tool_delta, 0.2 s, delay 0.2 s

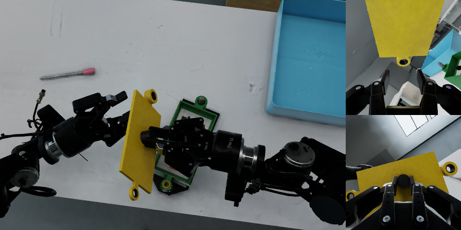R -37 718 145, -98 6 21, 21 56 80, 27. L -91 776 226, 87 -21 45, 40 83 -38, 52. Camera 1019, 0 97 25, 100 0 0

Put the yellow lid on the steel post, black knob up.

R481528484475477490473 L448507476477473492496
